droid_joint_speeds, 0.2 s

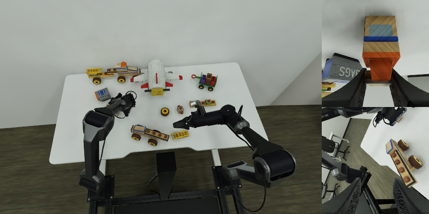R joints 11 74 -38 72 63 -53, 204 -76 234, 9 89 -46, 46 -44 -77, 45. L joints -25 123 -77 54 61 55, 423 286 57, 29 64 -71, -92 39 -2, 30. Camera -145 19 1007, 50 -3 -87, -7 -100 -1

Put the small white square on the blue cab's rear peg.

[0.00, 0.00, 0.00, 0.00, 0.00, 0.00, 0.55, -0.01, 0.00, 0.00, 0.00, 0.00, 0.00, 1.00]
